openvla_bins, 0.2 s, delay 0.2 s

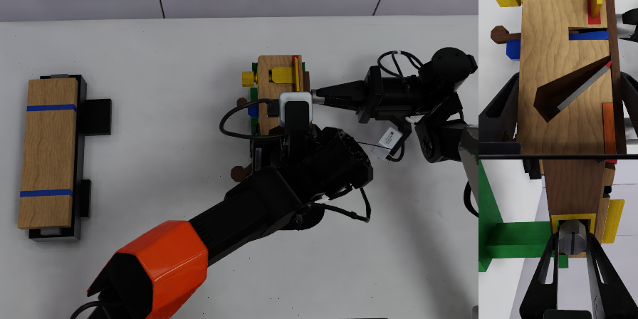R 132 -100 862, -100 1 0, 0 -34 -94, 22. L 71 -46 821, -1 -53 85, 100 -1 1, 80. Camera 913, 0 -30 -95

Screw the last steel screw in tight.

127 128 128 90 128 128 0 128 128 128 128 128 128 107
